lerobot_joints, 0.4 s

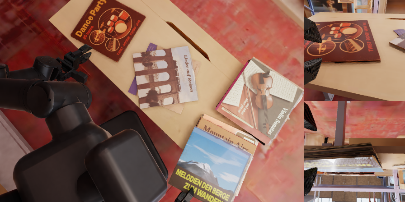R joints 24 -30 26 -58 70 -4 -53, 216 -285 21, 90 32 -29, 27 10 96, 73. L joints 60 34 12 -82 -32 -2 25, 89 591 68, 72 36 -59, -52 -28 -81, 33. Camera 160 29 1232, 7 14 -99, 88 -47 0
{"right_j1.pos": 24.4, "right_j2.pos": -29.7, "right_j3.pos": 26.0, "right_j4.pos": -58.4, "right_j5.pos": 69.8, "right_j6.pos": -4.0, "right_j7.pos": -52.8, "right_grip.pos": 77, "left_j1.pos": 59.7, "left_j2.pos": 34.0, "left_j3.pos": 12.0, "left_j4.pos": -82.0, "left_j5.pos": -31.9, "left_j6.pos": -2.2, "left_j7.pos": 25.1, "left_grip.pos": 35}

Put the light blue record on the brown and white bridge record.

{"right_j1.pos": 26.2, "right_j2.pos": -30.2, "right_j3.pos": 25.4, "right_j4.pos": -59.7, "right_j5.pos": 69.8, "right_j6.pos": -3.8, "right_j7.pos": -58.2, "right_grip.pos": 16, "left_j1.pos": 65.0, "left_j2.pos": 34.0, "left_j3.pos": 8.8, "left_j4.pos": -80.8, "left_j5.pos": -43.1, "left_j6.pos": -10.8, "left_j7.pos": 44.2, "left_grip.pos": 41}
